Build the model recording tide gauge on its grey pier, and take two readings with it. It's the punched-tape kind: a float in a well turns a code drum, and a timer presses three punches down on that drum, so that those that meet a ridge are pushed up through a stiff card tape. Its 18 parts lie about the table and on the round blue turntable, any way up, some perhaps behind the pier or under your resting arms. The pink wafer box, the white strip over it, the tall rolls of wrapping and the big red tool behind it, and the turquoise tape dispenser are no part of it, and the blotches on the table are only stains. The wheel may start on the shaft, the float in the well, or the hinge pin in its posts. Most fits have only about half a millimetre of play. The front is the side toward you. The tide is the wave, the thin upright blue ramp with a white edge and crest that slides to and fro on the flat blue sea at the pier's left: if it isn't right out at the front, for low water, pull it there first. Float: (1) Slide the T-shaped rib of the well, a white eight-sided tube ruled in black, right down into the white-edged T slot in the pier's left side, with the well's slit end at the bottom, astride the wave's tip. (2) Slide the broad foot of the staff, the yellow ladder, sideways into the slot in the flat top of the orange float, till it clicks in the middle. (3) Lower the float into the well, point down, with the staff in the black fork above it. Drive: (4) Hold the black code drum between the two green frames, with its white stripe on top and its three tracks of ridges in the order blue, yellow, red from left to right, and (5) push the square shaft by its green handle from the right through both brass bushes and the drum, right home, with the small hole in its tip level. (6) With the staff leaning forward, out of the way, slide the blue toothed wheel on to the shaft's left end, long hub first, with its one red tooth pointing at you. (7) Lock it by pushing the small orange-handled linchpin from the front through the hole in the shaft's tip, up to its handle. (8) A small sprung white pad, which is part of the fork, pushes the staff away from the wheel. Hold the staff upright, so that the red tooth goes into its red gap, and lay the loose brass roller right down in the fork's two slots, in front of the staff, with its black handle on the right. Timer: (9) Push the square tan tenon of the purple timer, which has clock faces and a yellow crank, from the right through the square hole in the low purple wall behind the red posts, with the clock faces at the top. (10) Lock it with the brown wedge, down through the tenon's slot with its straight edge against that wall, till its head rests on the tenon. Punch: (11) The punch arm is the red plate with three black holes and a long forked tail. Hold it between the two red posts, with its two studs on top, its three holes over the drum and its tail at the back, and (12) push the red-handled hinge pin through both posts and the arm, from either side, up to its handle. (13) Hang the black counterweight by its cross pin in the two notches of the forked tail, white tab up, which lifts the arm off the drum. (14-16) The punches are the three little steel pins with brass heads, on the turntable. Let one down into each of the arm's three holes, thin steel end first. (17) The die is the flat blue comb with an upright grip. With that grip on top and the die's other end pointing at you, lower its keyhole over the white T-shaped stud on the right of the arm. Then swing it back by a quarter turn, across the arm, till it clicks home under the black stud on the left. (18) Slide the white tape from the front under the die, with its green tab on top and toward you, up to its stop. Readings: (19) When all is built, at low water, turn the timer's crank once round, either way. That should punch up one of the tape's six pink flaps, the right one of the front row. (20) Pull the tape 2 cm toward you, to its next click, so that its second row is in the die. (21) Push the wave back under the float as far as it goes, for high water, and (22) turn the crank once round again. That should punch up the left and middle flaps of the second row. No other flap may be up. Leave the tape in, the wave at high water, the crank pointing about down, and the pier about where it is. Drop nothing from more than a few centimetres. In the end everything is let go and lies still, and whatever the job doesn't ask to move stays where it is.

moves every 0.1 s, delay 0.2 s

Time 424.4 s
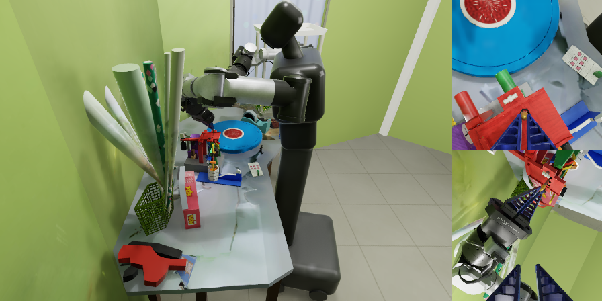C535 R500634572457544421585550481017e593605644 L483668540545581537576487436007e489587466

L501506499
L501506498
L501505499
L501505499
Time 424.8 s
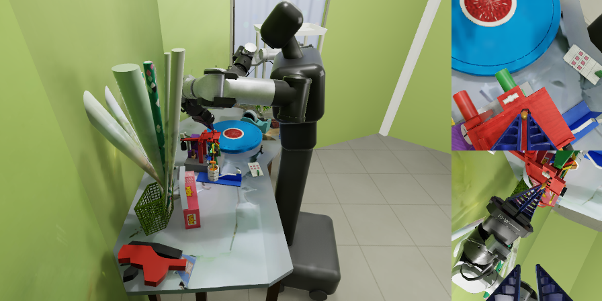C535 R500634572457544421585550481017e593605644 L483669540545581537576487436007e489587466

L501506499
L501506498
L501505499
L501505499
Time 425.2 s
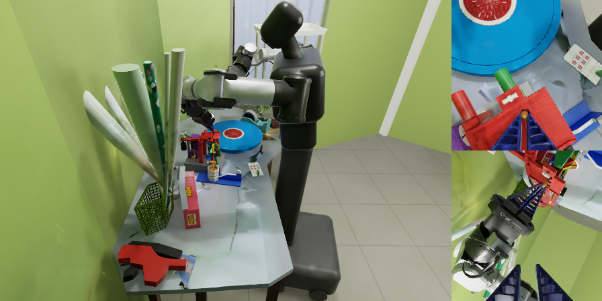C535 R500634572457544421585550481017e593605644 L483671540545581537576487436007e489588466

L501506499
L501506499
L501506499
L501504499
